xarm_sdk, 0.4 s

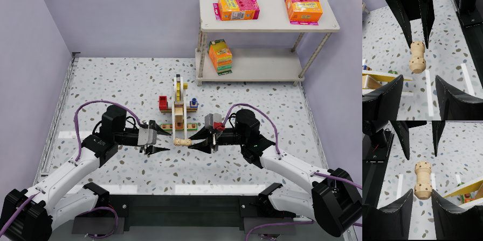R 183 -23 188, 2 99 -13, 100 -1 4, 27. L 177 59 199, 1 -97 -22, -96 5 -26, 49. Camera -170 15 961, 49 0 -87, 0 -100 1
right.set_servo_cartesian([182.6, -23.0, 187.9, 163.8, -82.3, 105.3])
right.set_gripper_position(261)
left.set_servo_cartesian([177.3, 58.6, 198.6, -130.7, -70.0, -140.5])
left.set_gripper_position(485)

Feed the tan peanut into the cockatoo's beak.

right.set_servo_cartesian([182.6, -23.3, 188.8, 161.2, -82.3, 107.7])
right.set_gripper_position(0)
left.set_servo_cartesian([183.0, 39.6, 196.8, -128.7, -69.9, -141.0])
left.set_gripper_position(495)
